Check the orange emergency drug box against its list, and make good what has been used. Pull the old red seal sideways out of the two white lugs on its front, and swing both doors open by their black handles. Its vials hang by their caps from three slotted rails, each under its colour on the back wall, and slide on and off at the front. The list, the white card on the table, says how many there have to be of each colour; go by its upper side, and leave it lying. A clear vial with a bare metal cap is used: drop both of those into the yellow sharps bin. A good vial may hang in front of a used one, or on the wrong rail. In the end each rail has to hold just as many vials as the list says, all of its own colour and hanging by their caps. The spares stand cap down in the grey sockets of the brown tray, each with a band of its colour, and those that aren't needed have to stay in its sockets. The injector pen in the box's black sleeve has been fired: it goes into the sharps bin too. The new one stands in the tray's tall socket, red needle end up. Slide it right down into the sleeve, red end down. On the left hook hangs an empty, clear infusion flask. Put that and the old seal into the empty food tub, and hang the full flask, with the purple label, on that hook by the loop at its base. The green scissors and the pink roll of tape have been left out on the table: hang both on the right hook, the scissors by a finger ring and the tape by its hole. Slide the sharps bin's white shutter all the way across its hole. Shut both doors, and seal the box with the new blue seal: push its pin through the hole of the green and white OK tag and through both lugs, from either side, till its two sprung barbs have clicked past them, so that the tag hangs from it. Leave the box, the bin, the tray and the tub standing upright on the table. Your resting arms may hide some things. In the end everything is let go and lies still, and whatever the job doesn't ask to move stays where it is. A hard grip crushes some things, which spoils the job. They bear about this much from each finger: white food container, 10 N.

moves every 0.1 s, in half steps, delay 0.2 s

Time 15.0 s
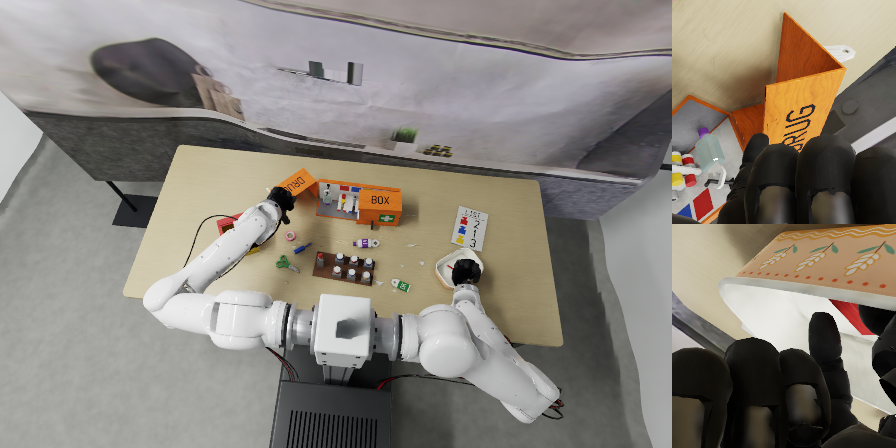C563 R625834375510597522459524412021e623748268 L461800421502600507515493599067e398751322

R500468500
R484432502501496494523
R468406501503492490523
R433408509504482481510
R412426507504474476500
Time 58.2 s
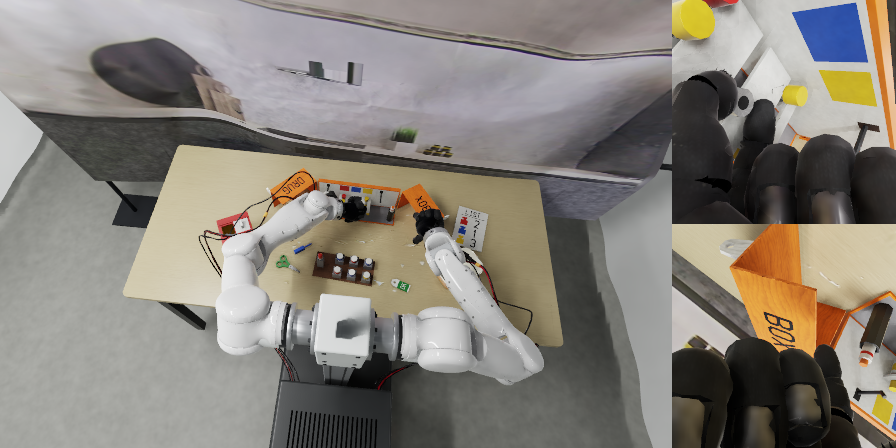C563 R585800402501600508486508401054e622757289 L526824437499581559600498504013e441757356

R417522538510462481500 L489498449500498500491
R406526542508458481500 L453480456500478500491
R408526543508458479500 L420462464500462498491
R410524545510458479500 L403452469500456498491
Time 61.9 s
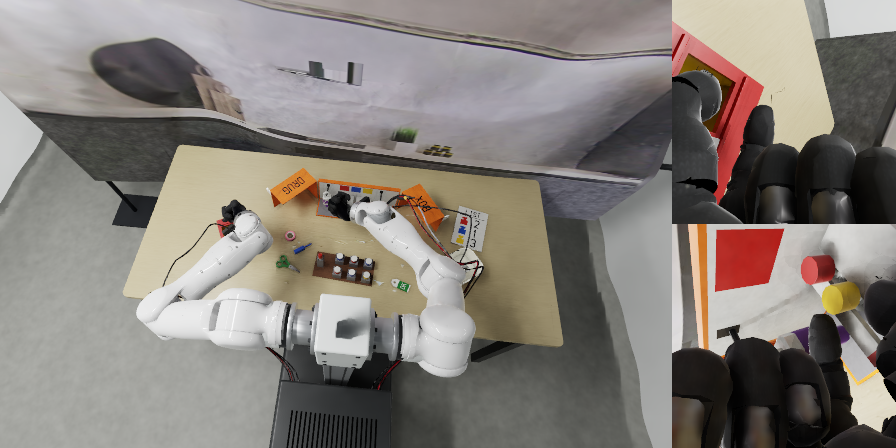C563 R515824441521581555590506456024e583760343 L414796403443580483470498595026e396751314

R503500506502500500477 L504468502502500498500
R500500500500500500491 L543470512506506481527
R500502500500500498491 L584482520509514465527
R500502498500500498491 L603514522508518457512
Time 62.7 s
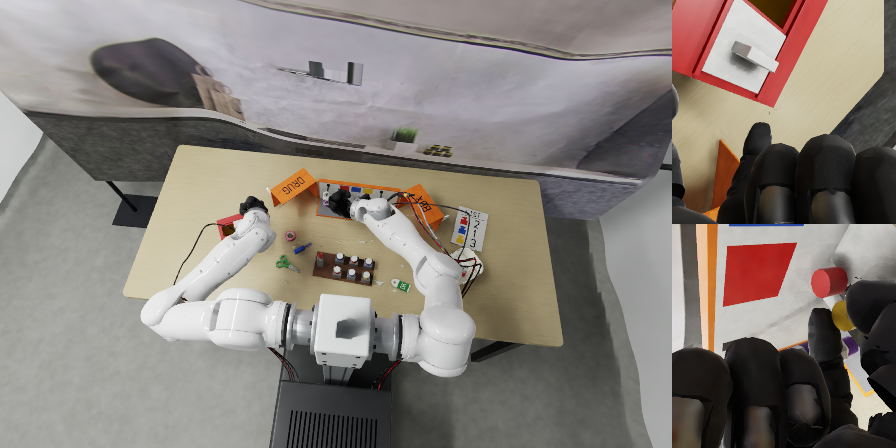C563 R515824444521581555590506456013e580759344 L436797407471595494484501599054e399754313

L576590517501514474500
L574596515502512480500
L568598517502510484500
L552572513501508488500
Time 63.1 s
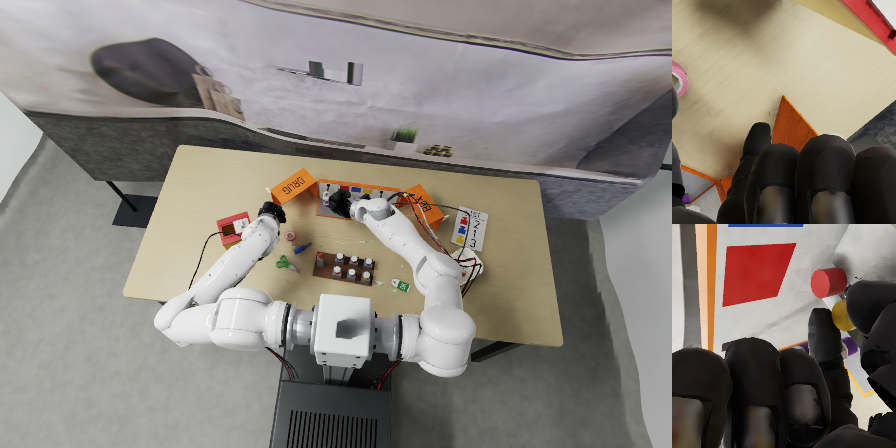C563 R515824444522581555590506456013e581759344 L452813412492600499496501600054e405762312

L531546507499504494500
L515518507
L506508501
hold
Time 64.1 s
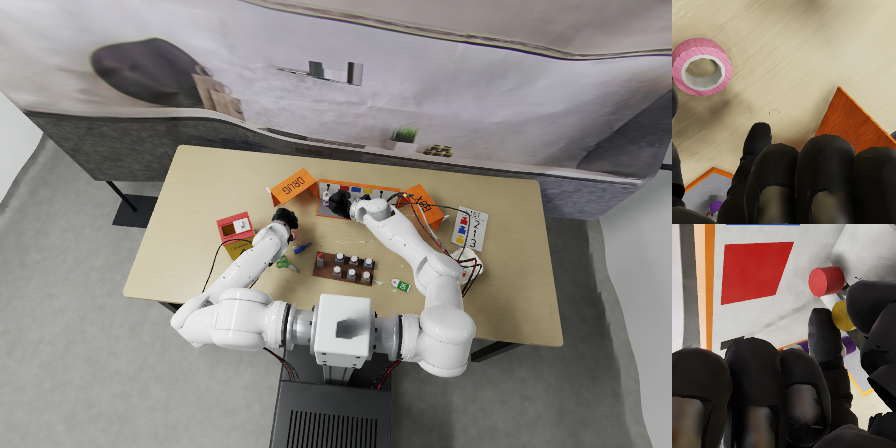C563 R515824443522581555590505456013e582759343 L462828414499600501501499600054e412769313

R492500459 L501540494
R492500459 L500534496
R494498458 L500522498
R496498456 L500514498
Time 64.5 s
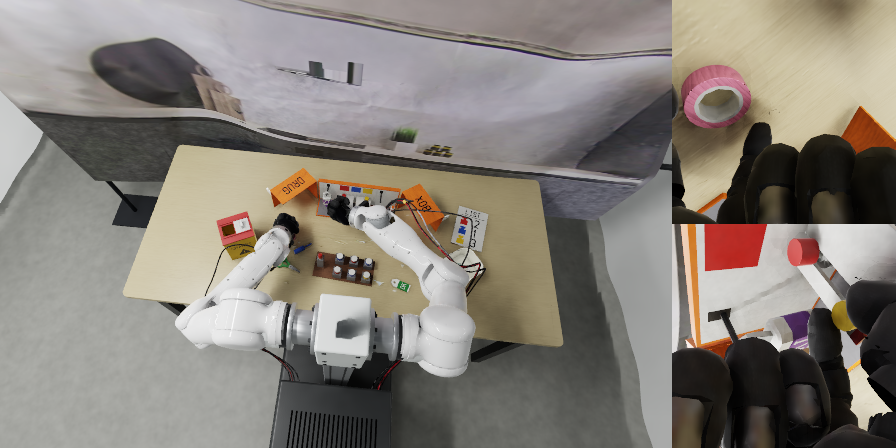C563 R514824436522580555590505456013e587762339 L462836414499600500501500600054e414770312

R530494459 L500506500500500500460
R564492459500500504491 L502502500500500500460
R591494483 L500500502500500500468
R588494497 L500500500500500500468
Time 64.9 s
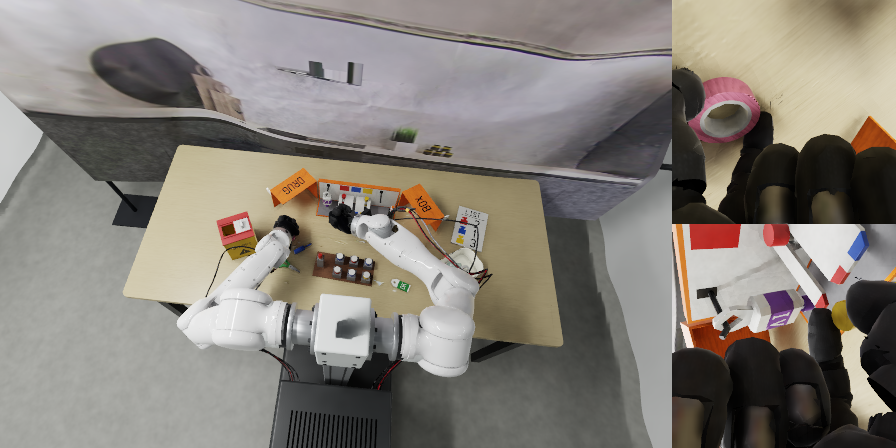C563 R518824427522581555590505456013e594763334 L462839413499600500501500600037e415771312

R565494508 L500500500500500500468
R541496508
R515496505
R509496505
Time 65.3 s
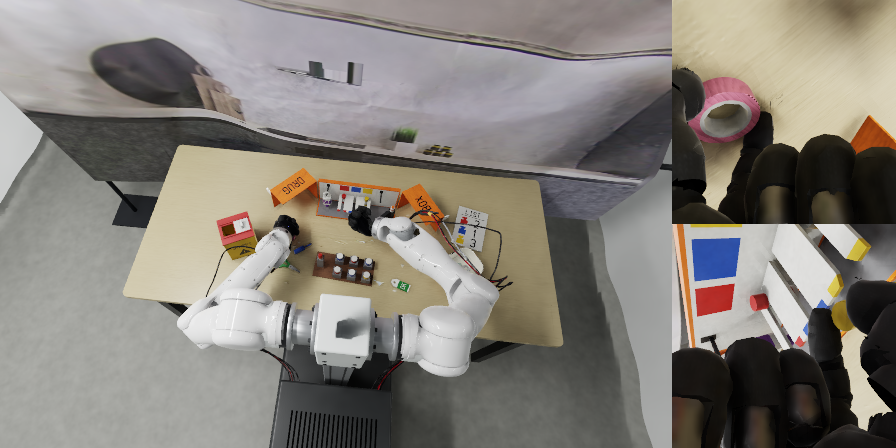C563 R533824426522581555590506456013e604760329 L462839414499600500501500600036e415771312

R500494504
R498496504
R498496504
hold
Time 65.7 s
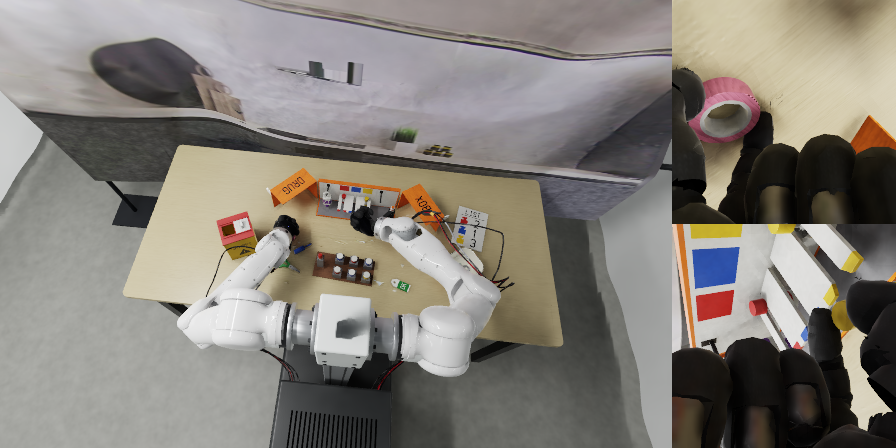C563 R535824426521581555590506456013e605760328 L462839414499600500501500600036e415771312

hold
hold
hold
hold
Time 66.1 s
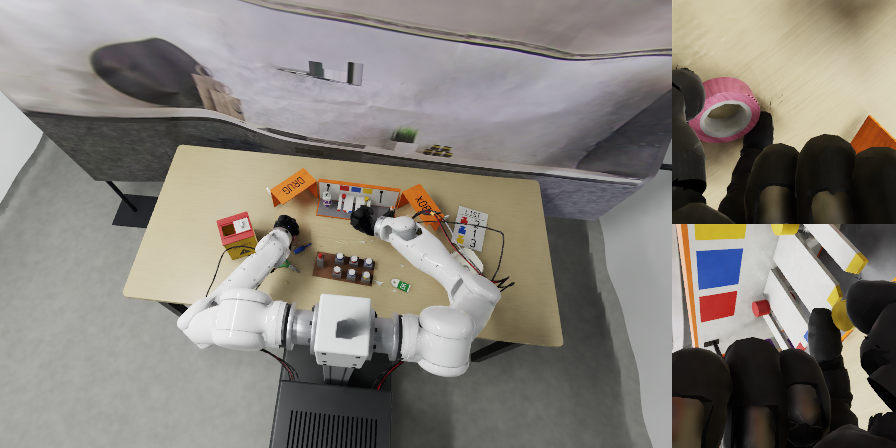C563 R535823426521581555590506456013e605760328 L462839414499600500501500600036e415771312

hold
R501500506
R503500512
R503498512
R503500512
R501500514
R503500512
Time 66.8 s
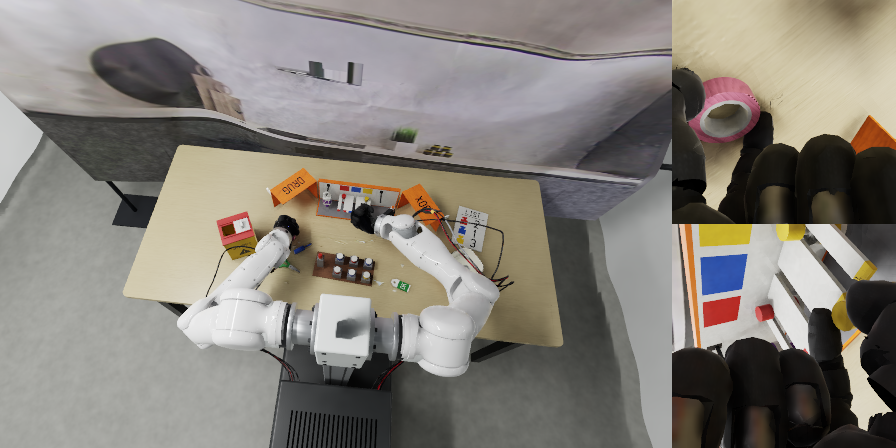C563 R535823428521581555590507456013e604760330 L462839414499600500501500600036e415771312

R503500512
R501500514
R501500514
R501500514
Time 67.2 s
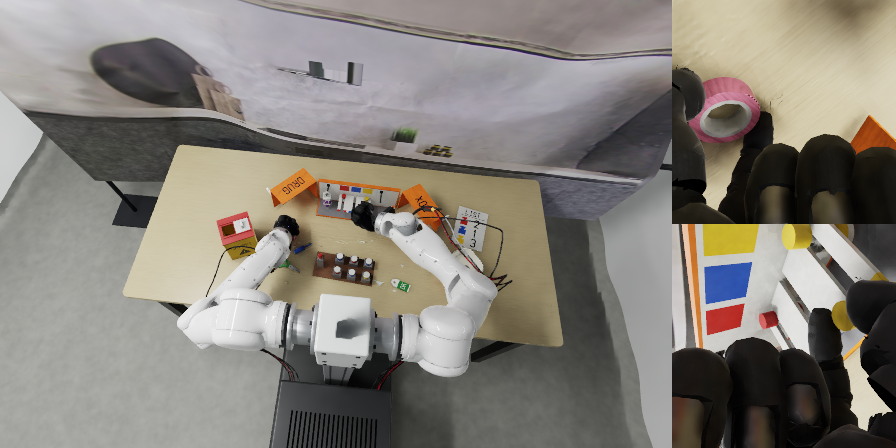C563 R536823431521581555590507456013e603759331 L462839414499600500501500600036e415771312

R501498514
R501500514
R501500514
R501500514
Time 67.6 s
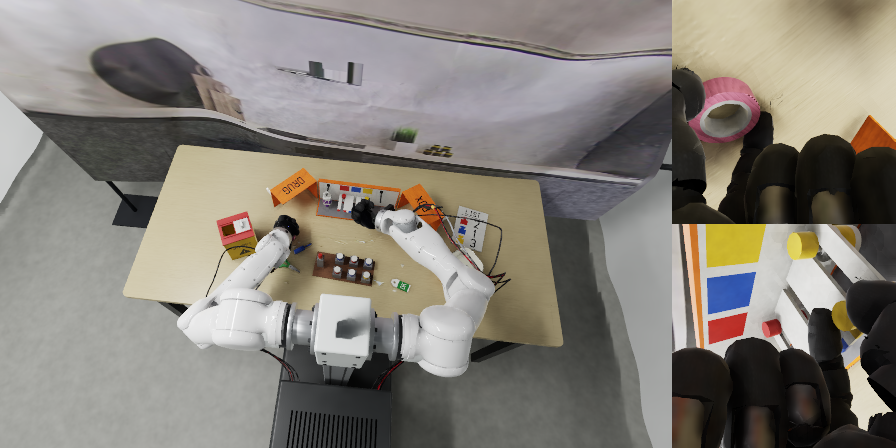C563 R536823433521581555590507456013e601759333 L462839414499600500501500600036e415771312

R501500512
R501500512
R501500514
R501500512
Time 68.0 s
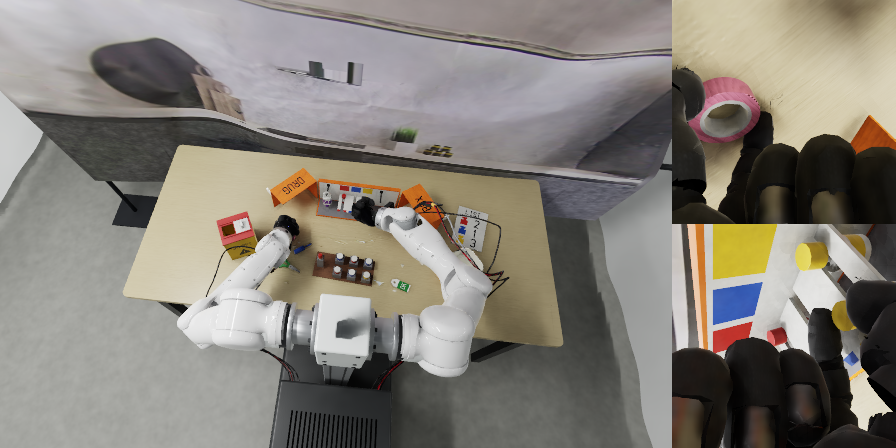C563 R536823436521581555589507456013e600759335 L462839414499600500501500600036e415771312

R501500512
R501500514
R501500512
R501500512
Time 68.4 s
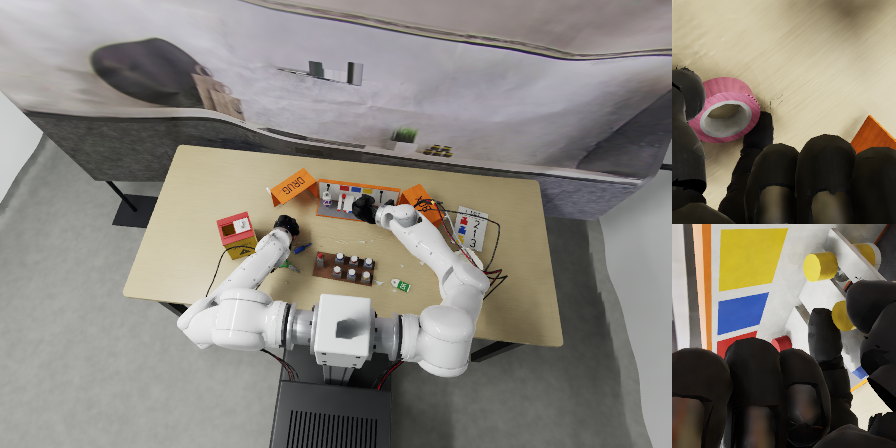C563 R537823438521581555589507456013e598758336 L462839414499600500501500600036e415771312

R501500514
R501500512
R501500506
hold
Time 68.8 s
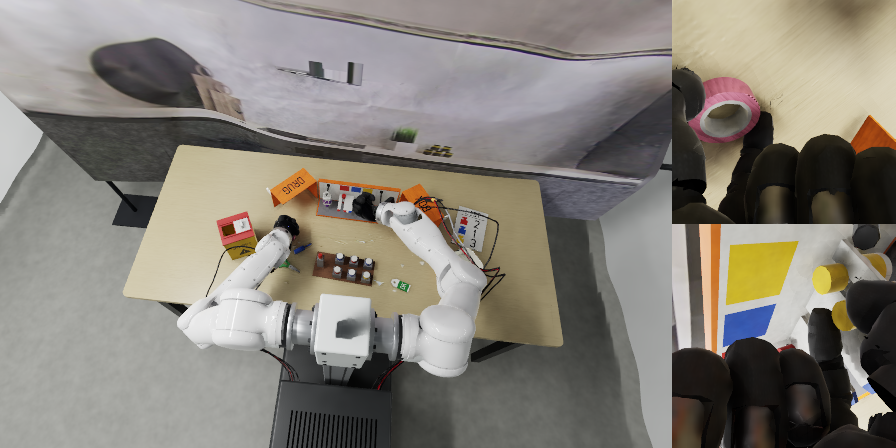C563 R537823441521581555589507456013e596758338 L462839414499600500501500600036e415771312

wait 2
R500500502
R500502502
R500502502500500498515
R500502500500500498515
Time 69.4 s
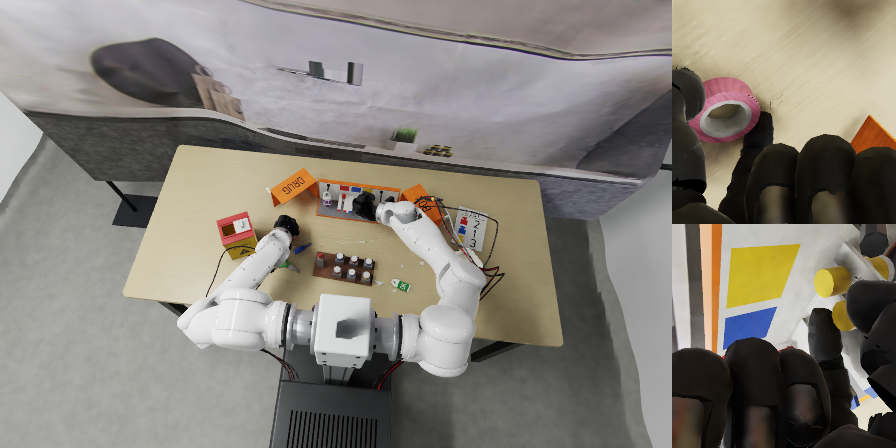C563 R537824441521581555590507456013e596758338 L462839414499600500501500600036e415771312

R500500500500500500507
hold
hold
hold
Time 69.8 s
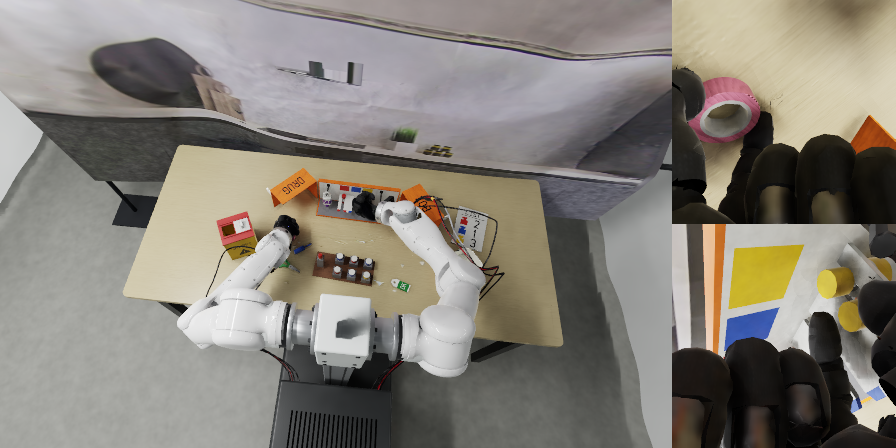C563 R537823442521580555590506456021e596758339 L462839414499600500501500600036e415771313

L500486500
L502474500
R499488494 L527452505511514507490
R499472490 L551438511518528514490
R494464464498502502511 L576448513522538518490
R490468439498504504511 L584460516526540522490
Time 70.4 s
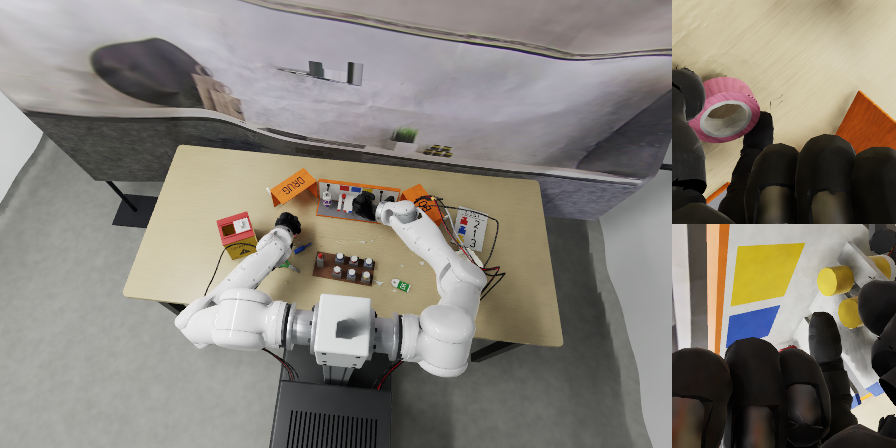C563 R537822441522581555590506456021e597758337 L465832414495600505507496600036e414770313

R489486407489514513506 L588468513526542522490
R491498386482524522500 L592468513526542520490
R492504378480526524500 L588468515524540520490
R492504380478526524500 L586472514524540522490
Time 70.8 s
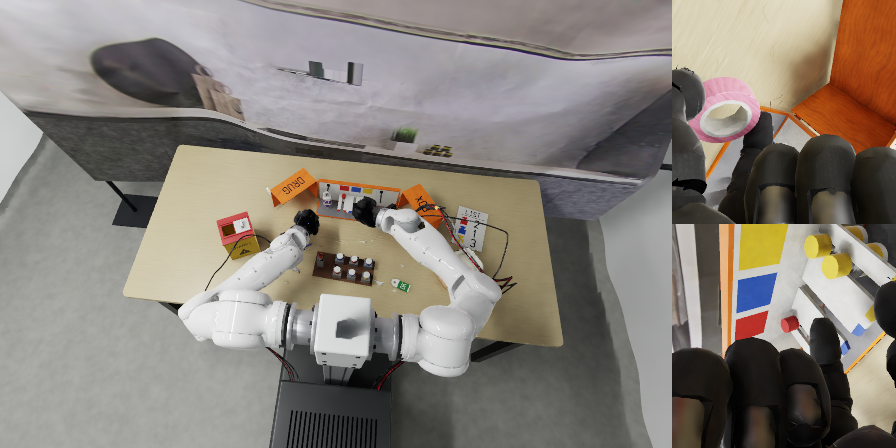C563 R537817428521585549585509448031e606759328 L482823418484595527537481591036e415770318

R492502382478528524500 L584472518526542522490
R494502382480528524500 L586476516526542522490
R494504380480528524500 L584478518526540524490
R496506380478530524500 L584480516524540524490
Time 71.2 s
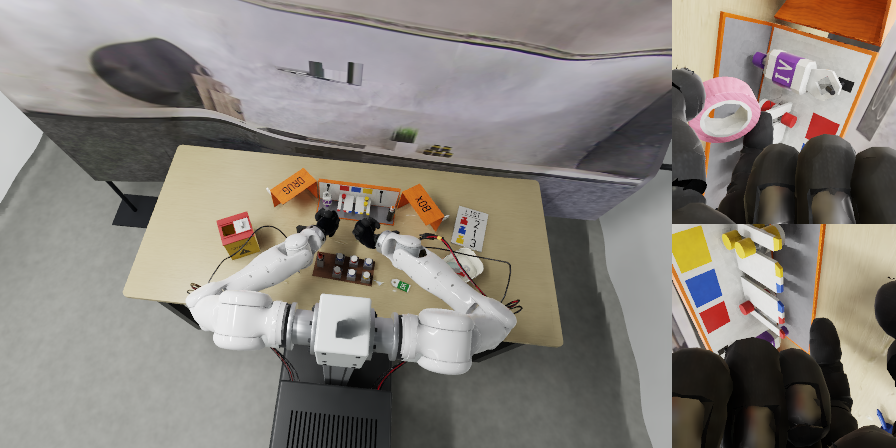C563 R536818404514594531570513429031e614762310 L500817421482585550566473570036e419770326

R494504380478528524500 L584480518524540522490
R494504380478528524500 L582480520526540522490
R495504412484520518500 L582484520526540524490
R496504442489512511500 L582486520526540524490
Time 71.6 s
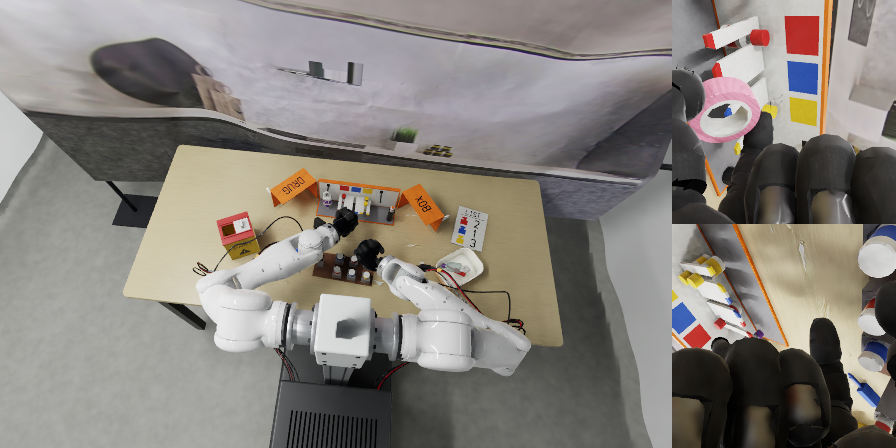C563 R536819381502599515550512414031e619761294 L517813424487571569587475542036e425768335

R500500476494506505500 L582486520526540524490
R501502490 L580486520526540522490
L583484522528540521490
L583484522528540523490
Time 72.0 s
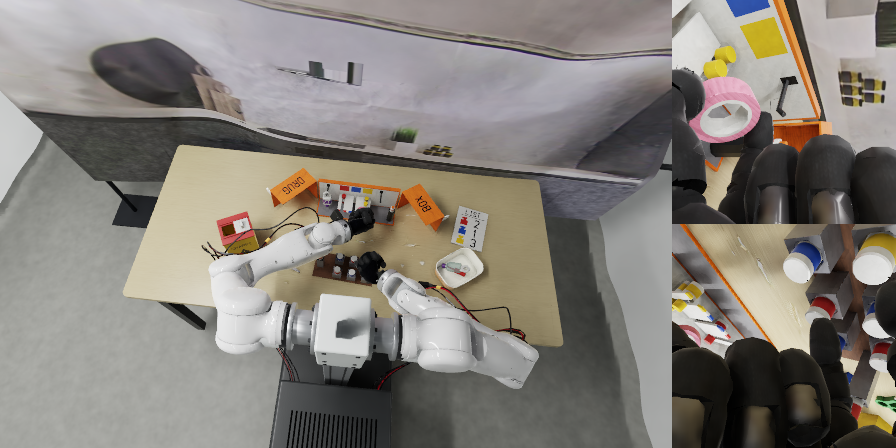C563 R535819371496600509542509410031e621758287 L535810427500555584598485510036e433765345

L560488518520528516490
L536490515511516511490
L513498509505506506490
L505498506
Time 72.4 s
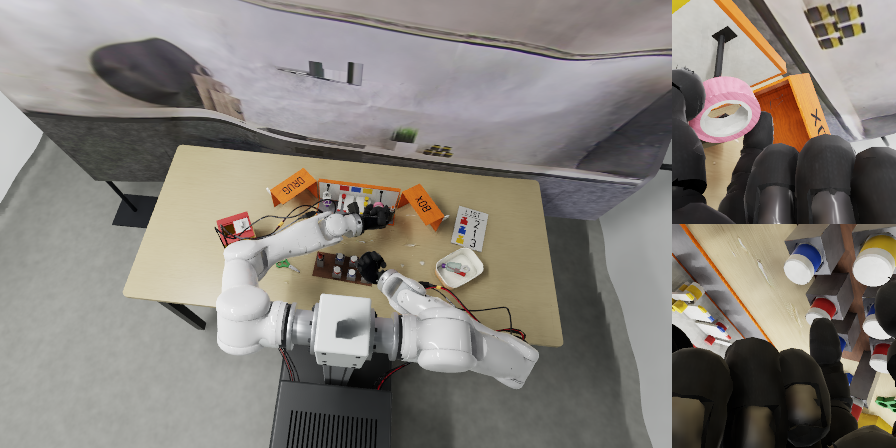C563 R536819371497600508542509410031e621758287 L549807430515541590599498484036e442760354

L498502502
hold
hold
R500526502 L501506514
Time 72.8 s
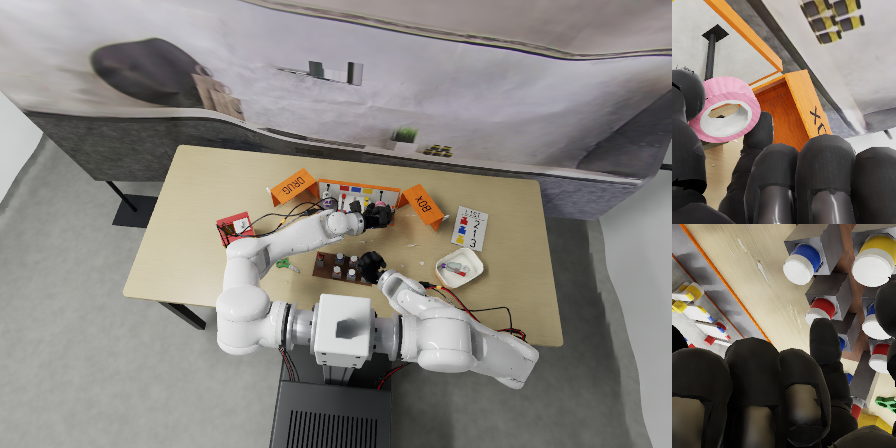C563 R536819370497600508542509410031e621758287 L550807430516541590598500483036e444759355

R502552502 L503512526
R506552499 L503514532
R504538498 L503516534
R500522500 L503512534
R500516500 L503510534
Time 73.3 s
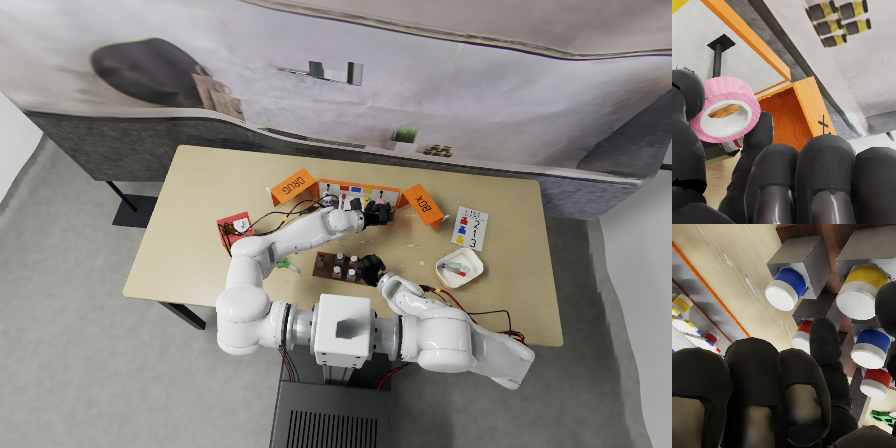C563 R536827371496600508543509410031e619760287 L551809435516540590598500483036e447759356

R500508502502502500467 L504506536
R500504502502502500467 L504504538
R500502500500500500483 L500504524
R500500500500500500483 L499506510
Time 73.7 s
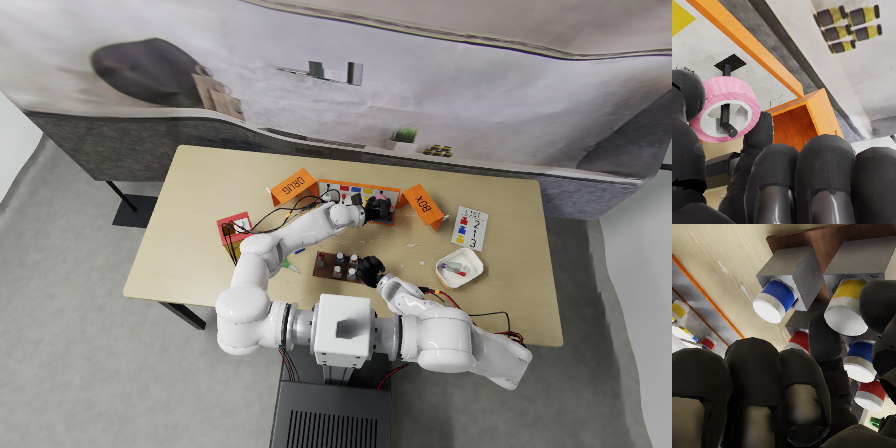C563 R536829371497600509542509410020e618761287 L552812441516541590598500482036e454758358

R500500500500500500483 L498504502
hold
hold
hold
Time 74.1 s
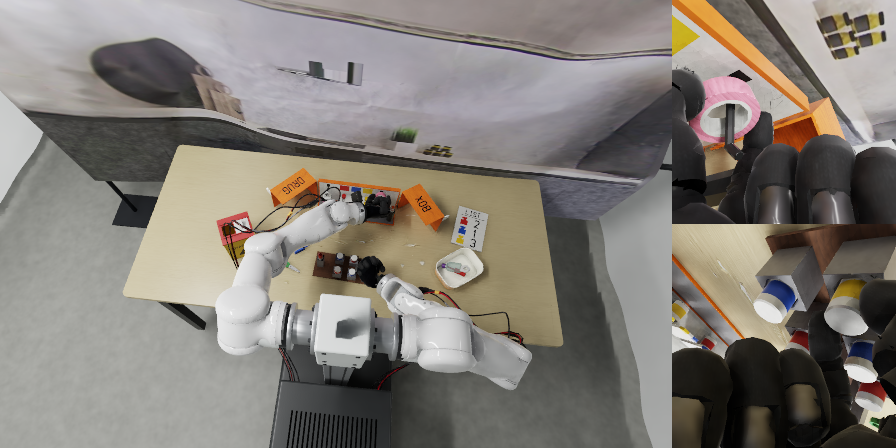C563 R536829371496600509542509410020e618761287 L552812443516540590599500483036e456757358

L500502500500502500514
L500500500500500500513
L498500502500500500510
hold
hold
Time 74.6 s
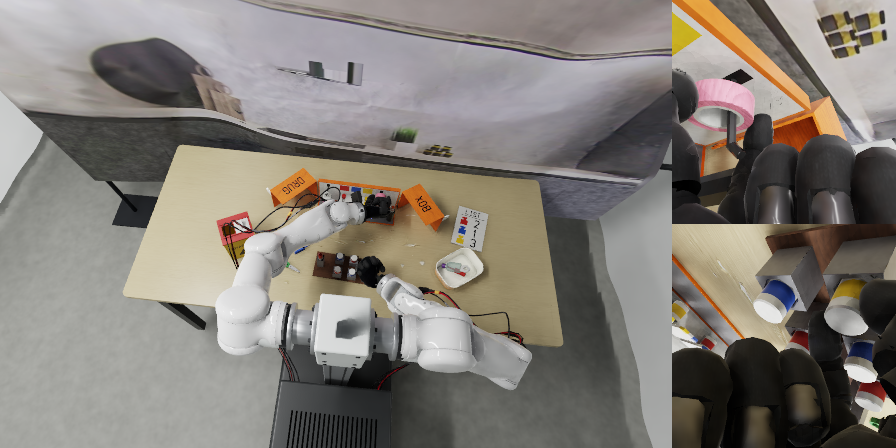C563 R536829371496600509542509410020e618761287 L552812443516540590598500482042e456757358

hold
hold
hold
hold
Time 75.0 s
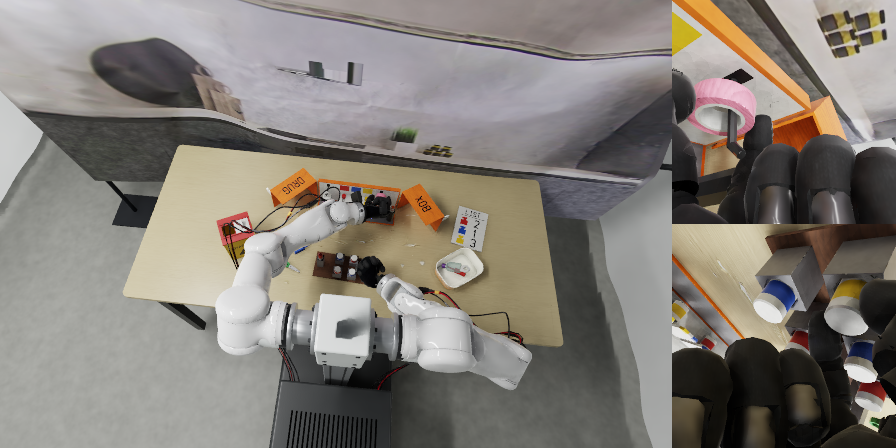C563 R536829371496600509542509410020e618761287 L552812443516540590598500482043e456757358

R500480500 L495490470
R500460500 L488480443
R498448502 L483472429491500489490
R498446504 L479468432480500478490
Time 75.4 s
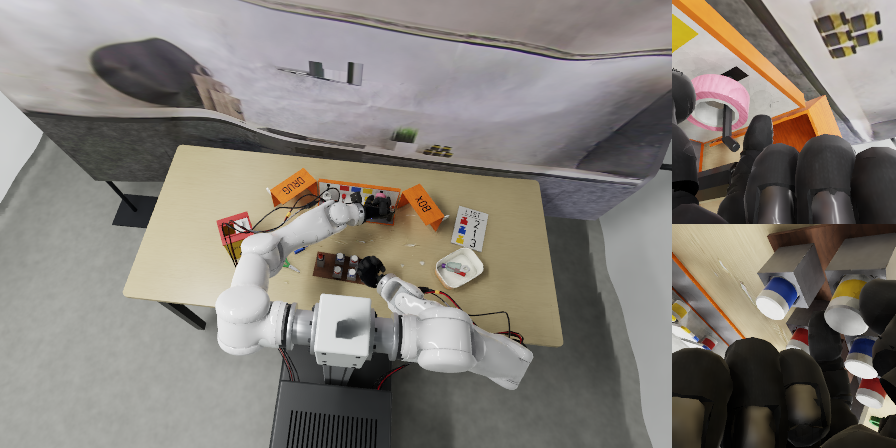C563 R536827370497600508542509410020e619760287 L551811440516540590599500483043e452758358

R498446504502500502490 L473462450471498469500
R499448506502500504490 L472462463466498463500
R502450520498502524490 L471462469466498461500
R504450536496506543490 L471464469466498461500
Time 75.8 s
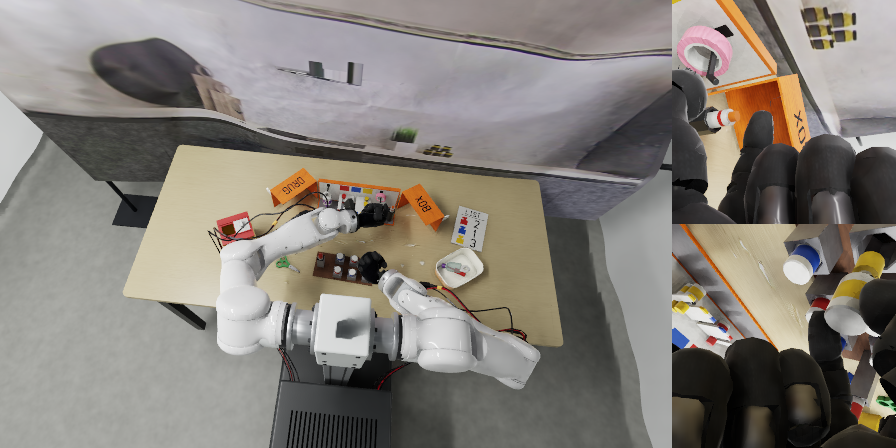C563 R536818370496600508542509410020e622757287 L547804428524551582597479485035e439760353

R514458545498510544490 L471462469466498461500
R514466543499510546490 L471462467466498461500
R514470541497508547490 L471464469466498461500
R514470541495508547490 L471466469464498463500
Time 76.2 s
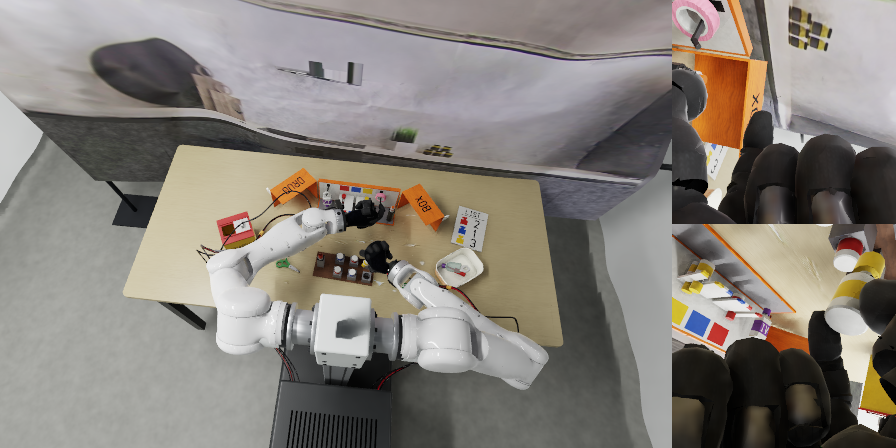C563 R536808376470595507535517408020e624754287 L542796423537561570588453494035e431763347

R512468543495510547490 L471466469464498463500
R510470543497510547490 L473464467466498461500
R508470541497508549490 L472466465464498461500
R510470541495508549490 L472468465464498463500
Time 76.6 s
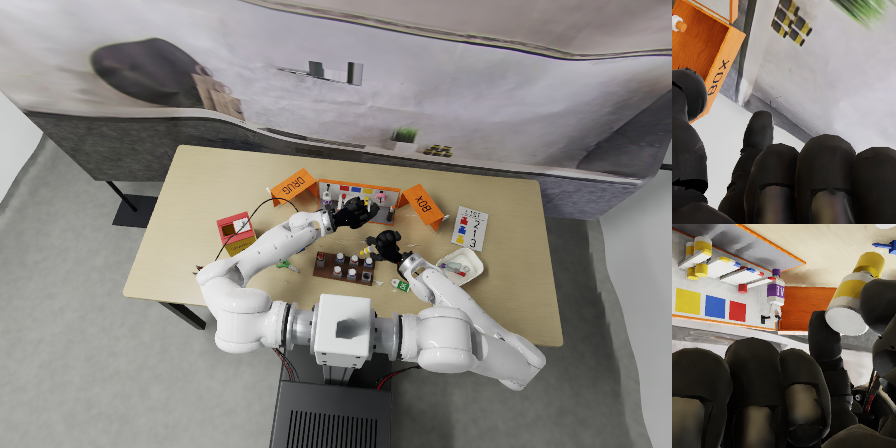C563 R537800385435576506520525405020e622756286 L536787416557564552568428513035e424765339

R510466543497510549490 L472468465466498463500
R510464543497510549490 L472466465464498461500
R508466541497510549490 L472466465464498461500
R508466543497510549490 L474466464466500463500
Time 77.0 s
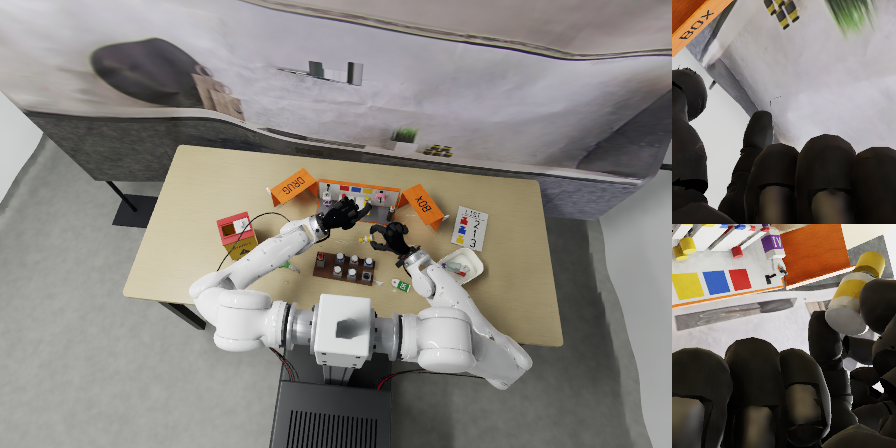C563 R538793393412547508505526404020e616763287 L530779410574556537545418535035e420768331

R506466542497508549490 L483478472475500474500
R508466543497508549490 L488486481484500483500
R508464543497508549490 L495494488493500493500
R506464542497508549490 L499500494
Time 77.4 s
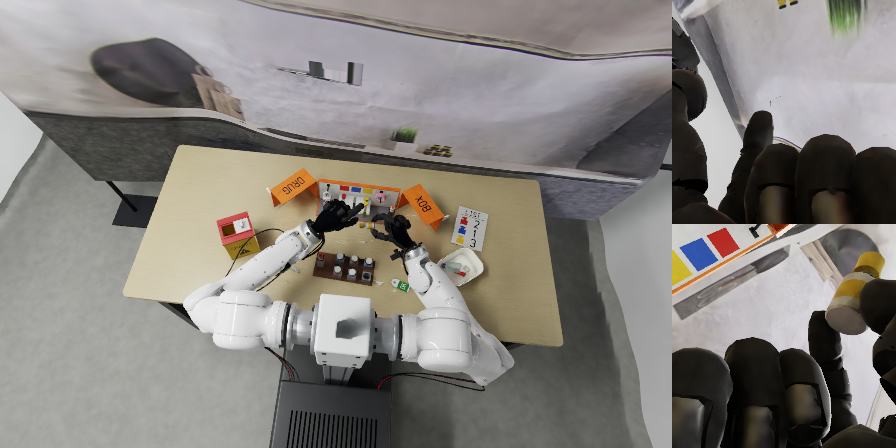C563 R540786401402513513490521403020e608770290 L526773404585545527526419553035e417770323

R505474530497506534490
R504484520498504522490
R503490510499502510490
R500496502
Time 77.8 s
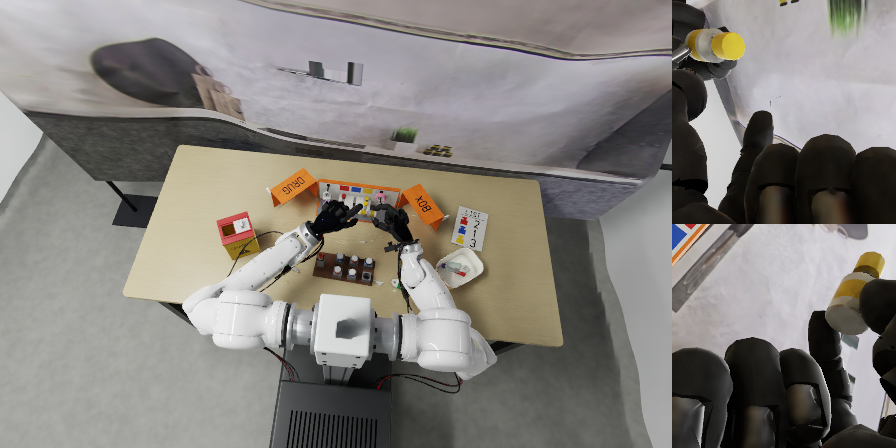C563 R541780408403485518480514403020e601775293 L525773403586543526524419554035e417770322

hold
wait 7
L512514515498504498500
L523530530498506496500
L525530530
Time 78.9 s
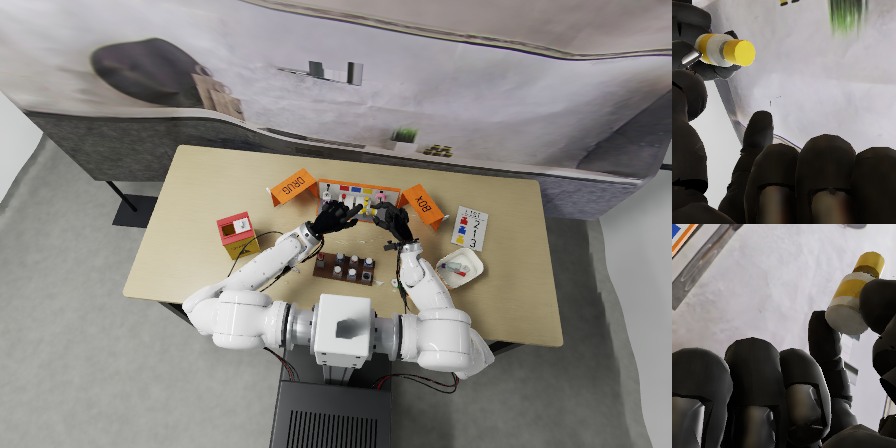C563 R541780408403482518479513403020e600776294 L526773404586543526524419554035e418770322

L524522518
L517512508
L513508505
L506504503500502500466
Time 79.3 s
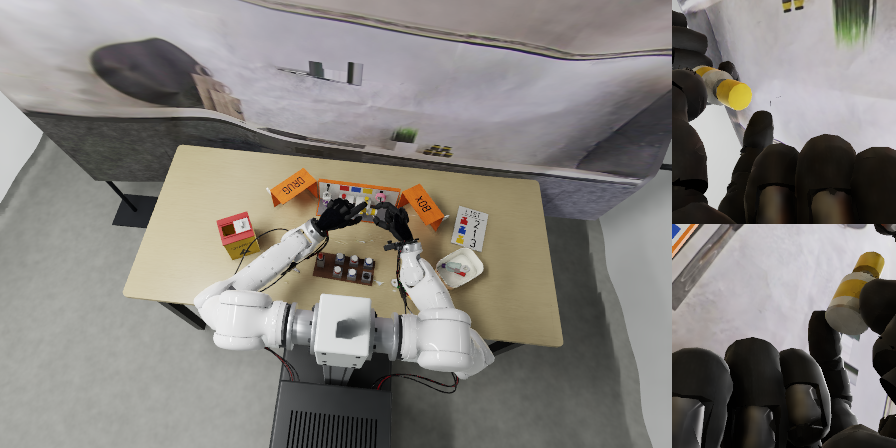C563 R541780408403482518479513403020e600776294 L530778408587542524524419554035e424772326

L504502500500502500466
L502502500500500500493
L500500500500500500493
L500500500500500500493
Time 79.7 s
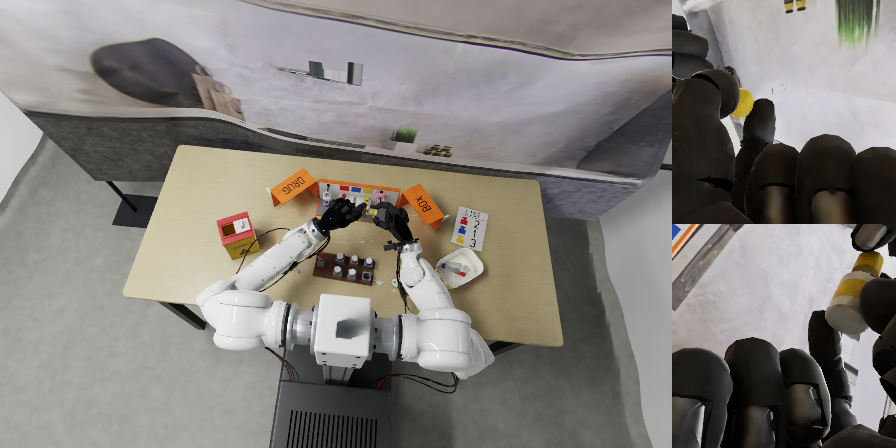C563 R541780408403482518479513403020e600776294 L531778409588542524524419554012e425773327

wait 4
L500502500500500500514
L500500500500500500512
L500500500500500500508
hold
hold
hold
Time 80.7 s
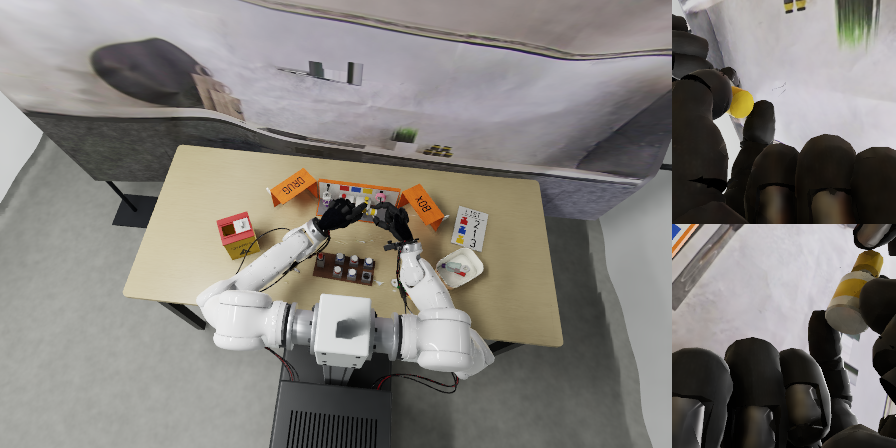C563 R541780408403482518479513403020e600776294 L531778409588542524524419554017e425773327

L504500500
L506502499
L504502500500500500482
L500502500500500502482
L500500500500500502492
L500500500500500500492
L500500500500500500492
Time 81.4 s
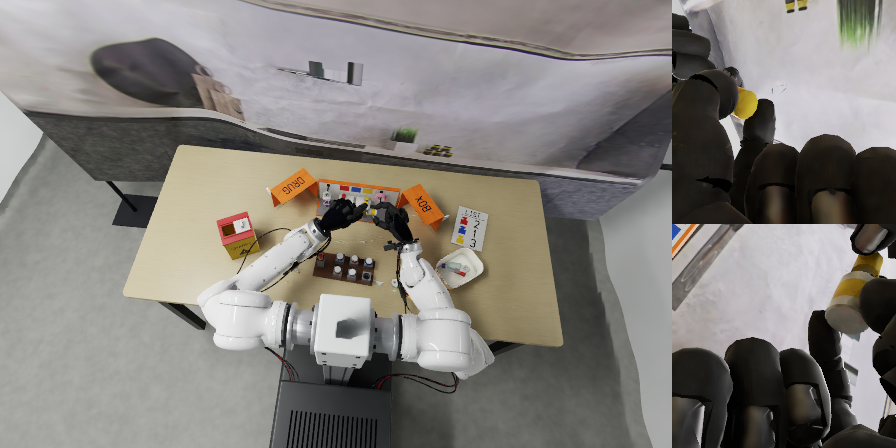C563 R541780408403482518479513403020e600776294 L532778408588542524524419554013e425773327

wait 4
R500500502500500500519
R500500502500500500519
R500500500500500500511
hold
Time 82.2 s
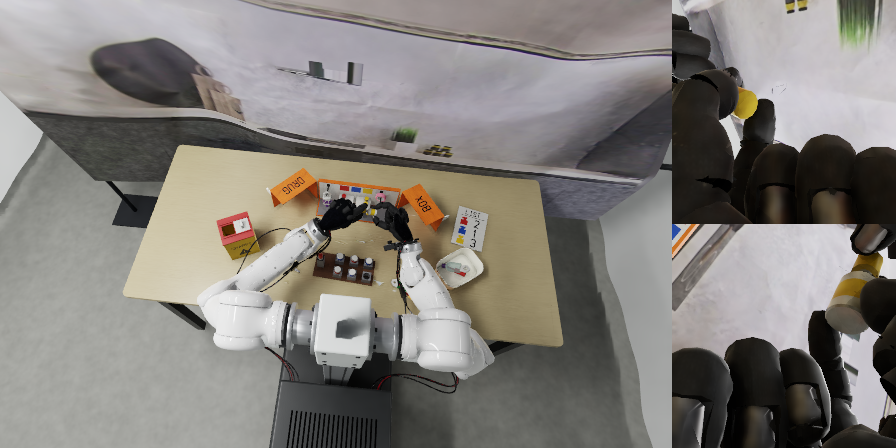C563 R541780408403482518479513403025e600776294 L532779408587542524525419554013e425773327

hold
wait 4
R530506497
R560512494502500498500
R551532487502498476500
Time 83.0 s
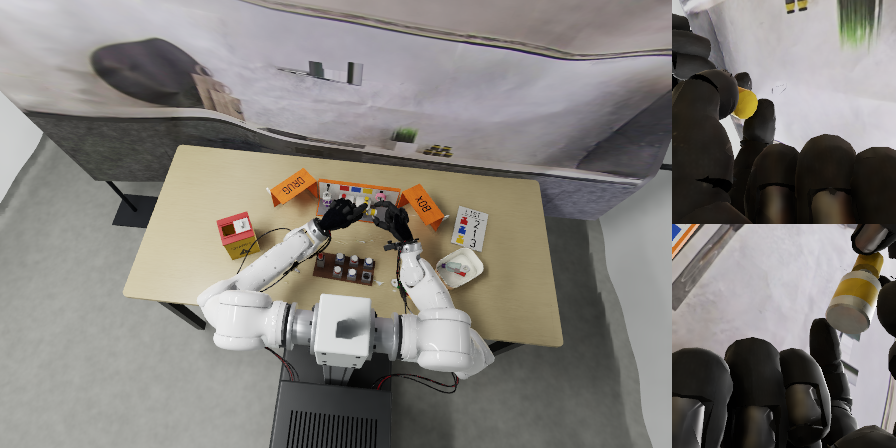C563 R542779408403482518479514403032e600775293 L532778408587542524525419554013e425773327

R524544478502496456500
R503542474503494449500
R493538475505492451500
R487538475503492451500
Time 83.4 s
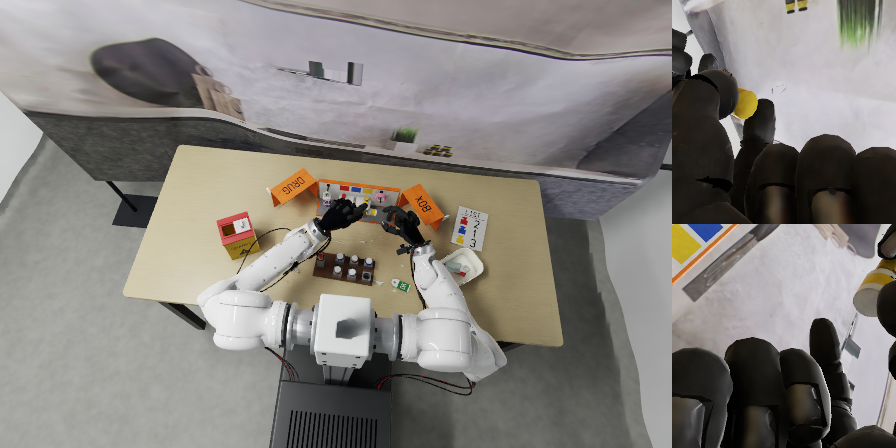C563 R549786405401502515485519403032e607771292 L532778408587542524525419554013e425773327

R487540475503492451500
R485538473503492451500 L486498501
R485540473503492449500 L472498503
R485538473505492451500 L478522504506504523492
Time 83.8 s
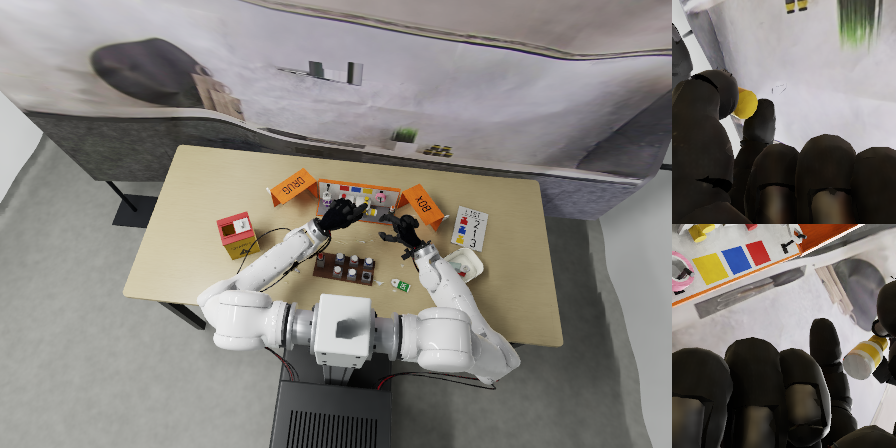C563 R547794400408537511499526403032e613766290 L531778408587542523525419554013e425772327

R485538473505492451500 L494548501510506543492
R485538471503492451500 L504554500513506549492
R483536472503492451500 L510554497513508549492
R483536474503490451500 L510554501513510549492
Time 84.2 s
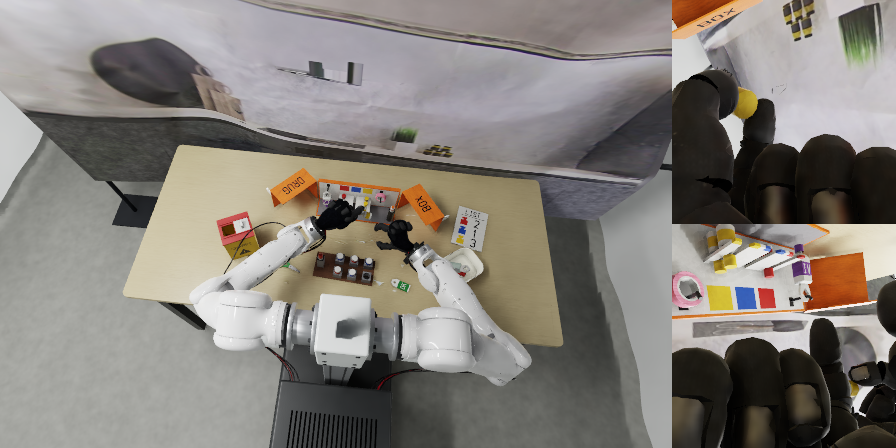C563 R545802395427568508515526405032e618762289 L528785409577559524542424549013e421769329

R483534474505490451500 L511554507513508549492
R485532475505492451500 L513554513513508549492
R481534474505492453500 L516552517513508549492
R482532476505492453500 L517552526513508549492
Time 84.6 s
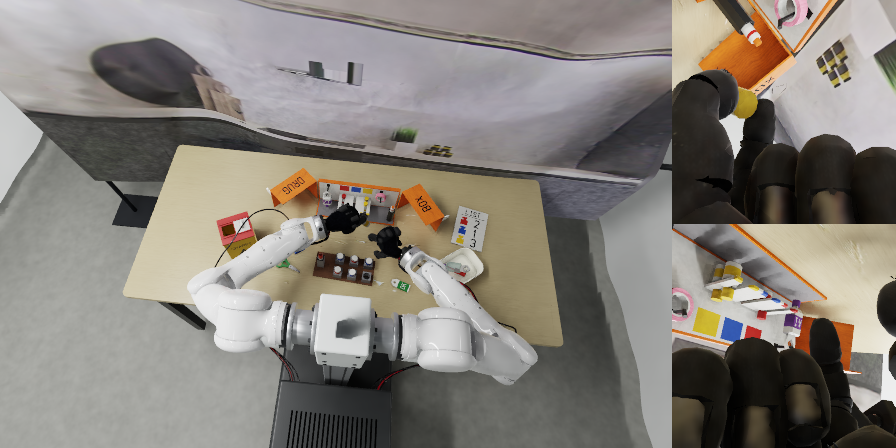C563 R542811390457590506529521407032e620759290 L530798410552581527570441540013e420765335

R480534476503492453500 L517554530513508549492
R482522482503492468500 L518554538513508549492
R485512487502496482500 L518556540513508549492
R496504496501498490500 L518556544513508549492
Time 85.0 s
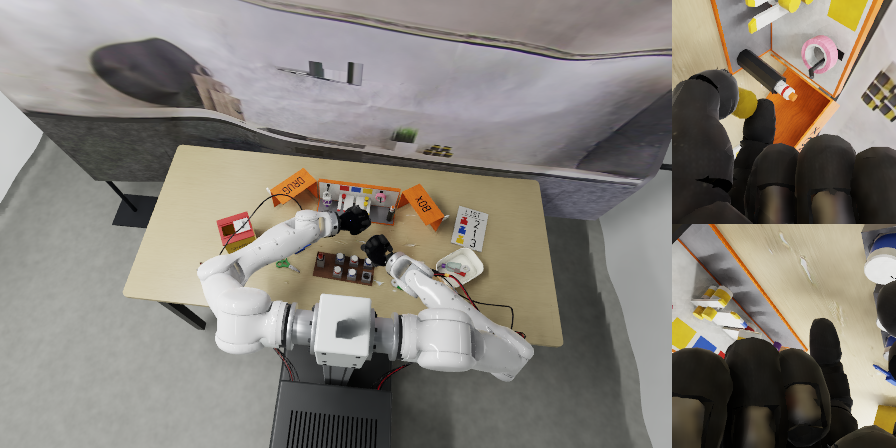C563 R540818385490599508540511409032e619761292 L532810415521592533589468531013e427763344

R494500499 L520556544511508551492
L515540535508504537492
L512522523506504521492
L503514512503502510492
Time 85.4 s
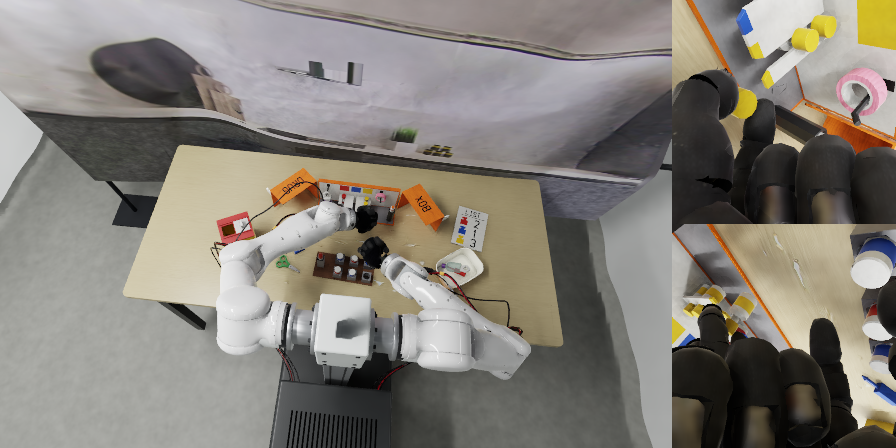C563 R539819384496600508542509410032e618761293 L535822423491591540597499525013e440760354

L500504504
L500502500
hold
R502526502
